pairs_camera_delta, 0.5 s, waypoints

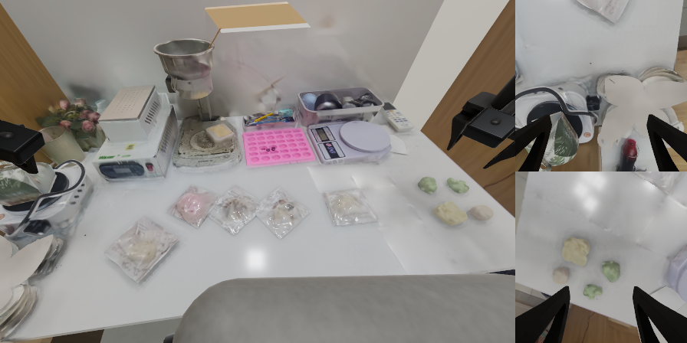R 392 -34 383, 1 69 72, -56 -60 58, 57. L -378 27 312, 0 70 72, -2 72 -70, 88. Base. Camera 427, 0 -69 -72

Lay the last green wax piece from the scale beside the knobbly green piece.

done
